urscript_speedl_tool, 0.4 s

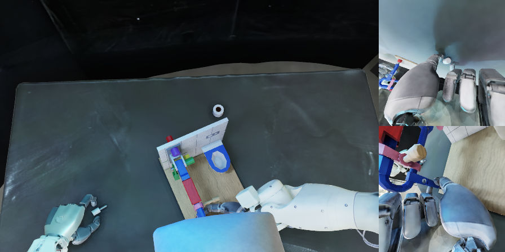R 29 966 73, -90 24 36, 37 3 93, 13, tips -38 -85 194, -36 -104 194, -20 -77 98, -1 -80 91, 17 -86 81. L -280 1026 92, 30 93 21, -31 -11 94, 30, tips -47 78 196, -45 116 196, -20 75 101, 1 78 94, 18 84 83. Camera 1037, 0 94 33, 100 0 0

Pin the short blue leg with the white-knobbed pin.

speedl(in_tool([0.000, 0.000, 0.000, 0.00, 0.00, 0.00]), a=5) # right
rq_move(255) # right
set_thumb([0.000, 0.000, 0.000]) # right
set_index([0.000, 0.000, 0.000]) # right
set_middle([0.000, 0.000, 0.000]) # right
set_ring([0.000, 0.000, 0.000]) # right
set_little([0.000, 0.000, 0.000]) # right
speedl(in_tool([0.000, -0.001, 0.001, 0.01, 0.00, 0.00]), a=5) # left
rq_move(255) # left
set_thumb([0.012, 0.019, -0.009]) # left
set_index([0.009, -0.022, -0.009]) # left
set_middle([0.000, 0.000, 0.000]) # left
set_ring([0.000, 0.000, 0.000]) # left
set_little([0.000, 0.000, 0.000]) # left
